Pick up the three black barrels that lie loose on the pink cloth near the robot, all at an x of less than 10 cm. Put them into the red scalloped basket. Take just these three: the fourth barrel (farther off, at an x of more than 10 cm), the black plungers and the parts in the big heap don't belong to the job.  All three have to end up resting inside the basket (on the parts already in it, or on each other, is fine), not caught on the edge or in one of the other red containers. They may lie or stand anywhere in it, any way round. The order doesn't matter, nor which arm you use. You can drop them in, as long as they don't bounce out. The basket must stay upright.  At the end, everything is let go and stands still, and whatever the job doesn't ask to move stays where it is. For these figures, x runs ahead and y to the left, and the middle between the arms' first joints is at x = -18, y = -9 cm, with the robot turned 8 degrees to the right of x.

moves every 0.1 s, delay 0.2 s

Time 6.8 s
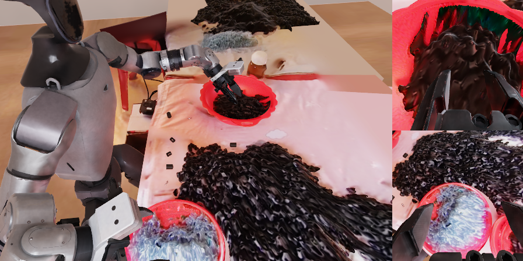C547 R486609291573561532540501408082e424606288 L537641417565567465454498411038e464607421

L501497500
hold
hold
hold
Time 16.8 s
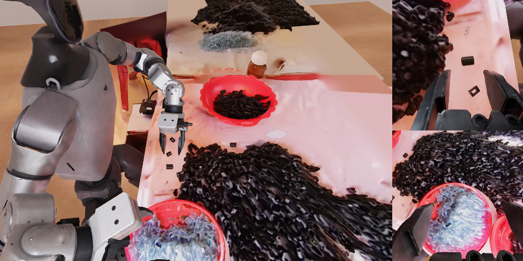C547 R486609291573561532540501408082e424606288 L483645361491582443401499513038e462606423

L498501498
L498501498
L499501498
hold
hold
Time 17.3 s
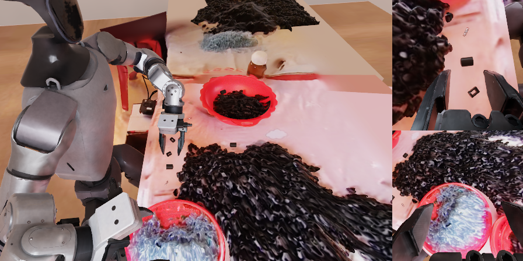C547 R486609291573561532540501408082e424606288 L482645361491581443401498514038e462606423

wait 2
L499504498
L498508496500499500500
L498515492
L498520490
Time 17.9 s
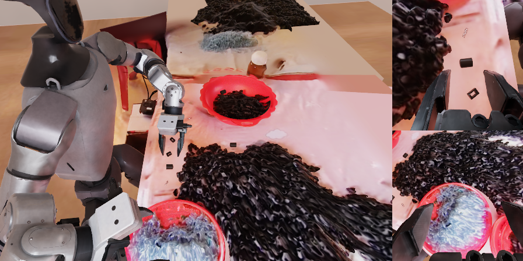C547 R486609291573561532540501408082e424606288 L481646360490581443401498514038e462607422

L499520491
L499518494
L500513496
L499509497
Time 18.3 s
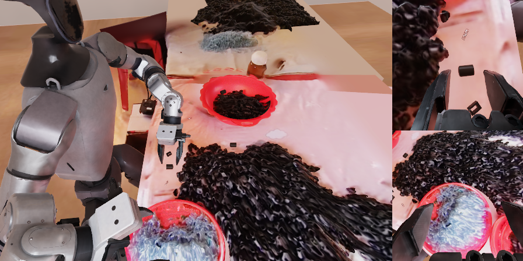C547 R486609291573561532540501408082e424606288 L481653357491581443401498513038e461610420

L499504498500499500462
L499501499500499500462
L500500499500500500476
L500500500500500500481
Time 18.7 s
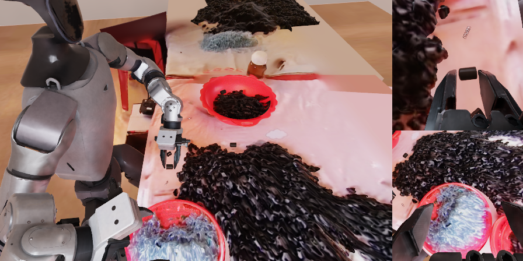C547 R486609291573561532540501408082e424606288 L481655356491581443401498513020e461611419

L500500500500500500481
L500500500500500500481
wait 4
L499492499498499500490
L499484499495498500490
L505464504488491500490
L511449509482485501490
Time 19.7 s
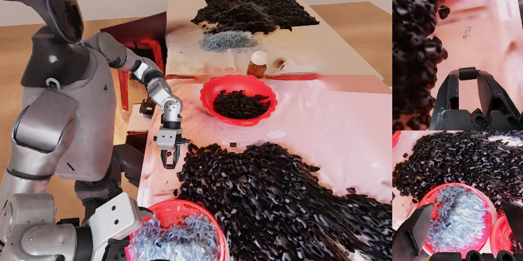C547 R486609291573561532540501408082e424606288 L481653356492581441401499512020e459611420

L527445524480477499490
L540447534481472497490
L551459546486469496490
L555467550489468495490
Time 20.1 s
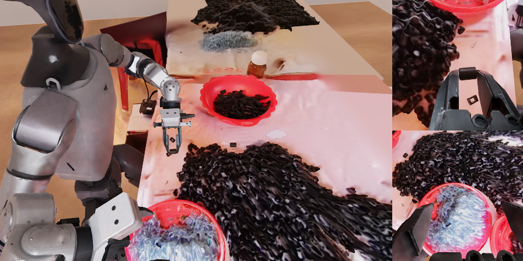C547 R486609291573561532540501408082e424606288 L487639364508568428401497487020e453609425

L558481556493468496490
L558489559495469497490
L557498560498469498490
L556504560500470500490
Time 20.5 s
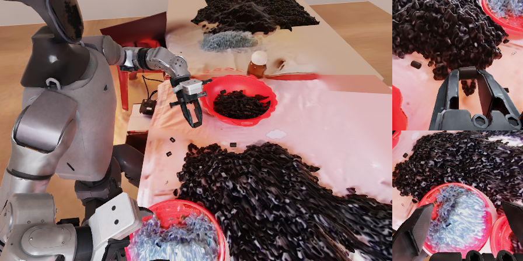C547 R486609291573561532540501408082e424606288 L506631382537561430412498452020e448607428

L553510558502472501490
L550515558504474503490
L539519549504479504490
L531521541504483505490
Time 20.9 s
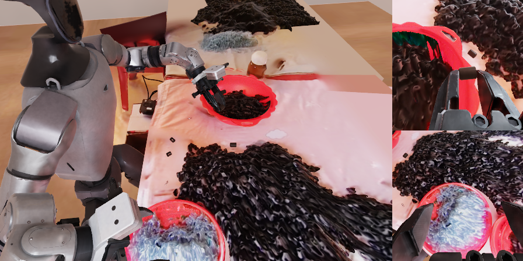C547 R486609291573561532540501408082e424606288 L524634401557561446433498426020e453607427

L520517528503488504490
L514511520503492503490
L507505511502496501519
L504500506501498500519
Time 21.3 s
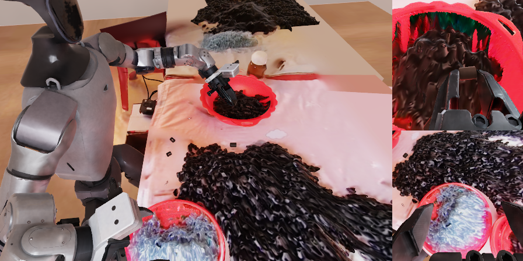C547 R486609291573561532540501408082e424606288 L532640411561567458445497416020e460606425

L502498502500500499516
L502497502
L502497501
L502496501
